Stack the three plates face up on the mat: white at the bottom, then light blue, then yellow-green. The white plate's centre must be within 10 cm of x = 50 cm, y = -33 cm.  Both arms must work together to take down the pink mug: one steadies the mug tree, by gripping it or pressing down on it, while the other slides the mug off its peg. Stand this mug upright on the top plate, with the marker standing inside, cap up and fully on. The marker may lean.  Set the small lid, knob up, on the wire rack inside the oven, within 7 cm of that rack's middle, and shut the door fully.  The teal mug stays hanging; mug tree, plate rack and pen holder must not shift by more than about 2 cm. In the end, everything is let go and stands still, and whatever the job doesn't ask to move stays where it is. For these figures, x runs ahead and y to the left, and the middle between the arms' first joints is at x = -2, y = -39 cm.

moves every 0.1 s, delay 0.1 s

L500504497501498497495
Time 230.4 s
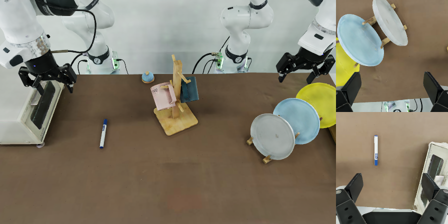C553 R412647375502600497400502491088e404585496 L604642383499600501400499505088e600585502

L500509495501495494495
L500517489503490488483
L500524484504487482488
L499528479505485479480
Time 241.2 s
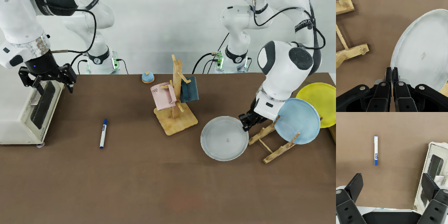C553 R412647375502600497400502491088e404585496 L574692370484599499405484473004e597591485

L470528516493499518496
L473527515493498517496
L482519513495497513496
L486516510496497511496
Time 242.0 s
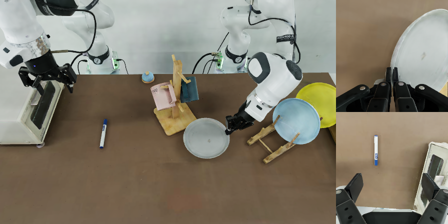C553 R412647375502600497400502491088e404585496 L561705374460591491411459482004e597591485

L493513504498495506496
L494512503498495506496
L494511504499495506496
L495511504499495506496
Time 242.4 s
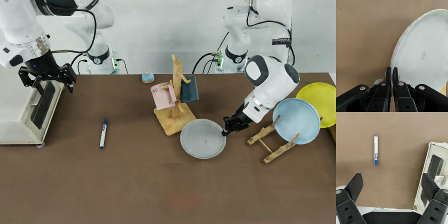C553 R412647375502600497400502491088e404585496 L558707374456589490412455483004e596592484

L496509503499495505496
L498507503499495504496
L500505503500495503496
L501503503500494503496
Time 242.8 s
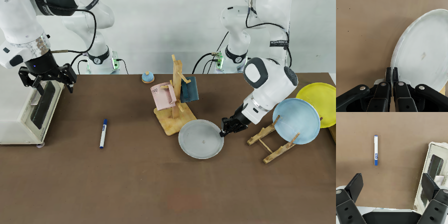C553 R412647375502600497400502491088e404585496 L557709374453588490414452485004e596592483

L502503503500494503496
L501503503500494503496
L502503504500496502496
L501501504
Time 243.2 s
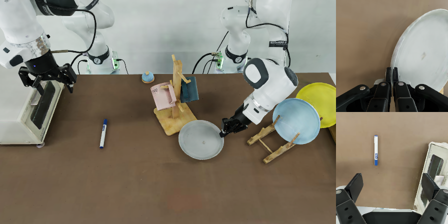C553 R412647375502600497400502491088e404585496 L557710374452587488415451482004e597592483

L501499503
L500497502
L500497502
L500496502
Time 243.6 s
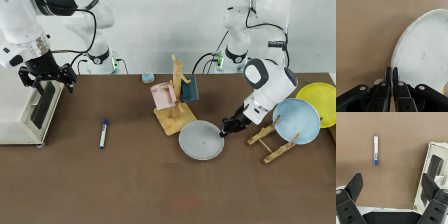C553 R412647375502600497400502491088e404585496 L557711374452587488416450480004e597592483

L500497502
L500497502
L500497502
L500498502
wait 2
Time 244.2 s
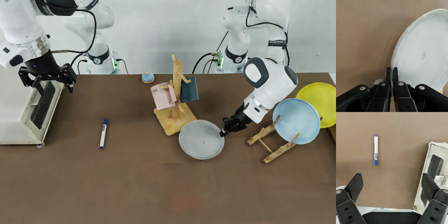C553 R412647375502600497400502491088e404585496 L557710375452587487416450481004e597592484

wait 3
L500504500
L500507500
L501512501500502500496
L501515500
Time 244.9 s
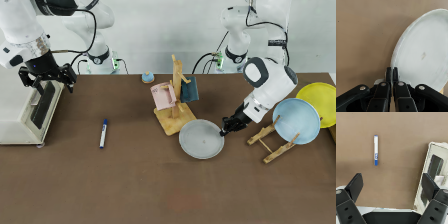C553 R412647375502600497400502491088e404585496 L557711375452587488415450481004e597592484

L501515499
L502516497
L501517495
L501518493
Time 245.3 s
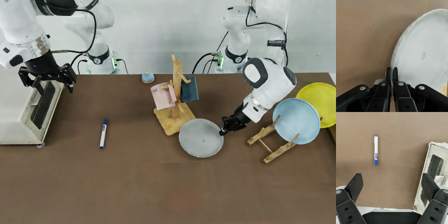C553 R412647375502600497400502491088e404585496 L557713377451587488415450482004e597592484

L501519492
L500519492
L499518492
L499515492
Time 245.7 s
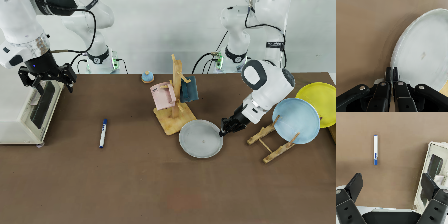C553 R412647375502600497400502491088e404585496 L558715377451587488415450482004e597592482

L499511492
L499509492
L499508492
L499507492
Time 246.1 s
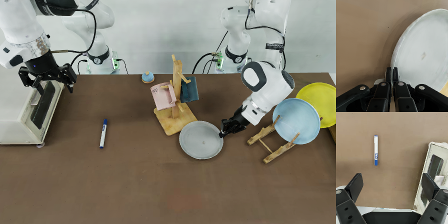C553 R412647375502600497400502491088e404585496 L558717377452587488415450482004e597593481

L498505493
L498502493500501501515
L499500494500501501515
L500499496500501501515
